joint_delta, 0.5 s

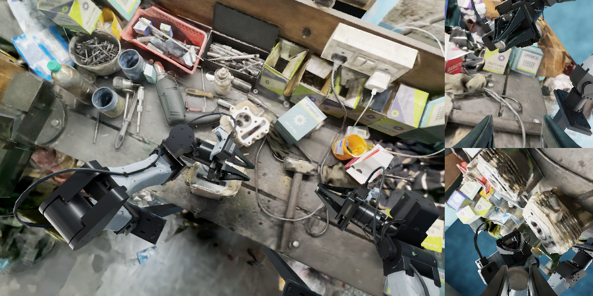R joints 4 81 53 -28 -59 81, 301 -145 190, 23 88 -42, -74 -13 -66, 16. L joints -20 96 31 63 69 -20, 266 46 189, 2 -100 -1, -93 -2 36, 34. Camera 184 74 844, 17 8 -98, 42 -91 0

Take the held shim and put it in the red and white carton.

R460586689295682516484 L503494494503501496501
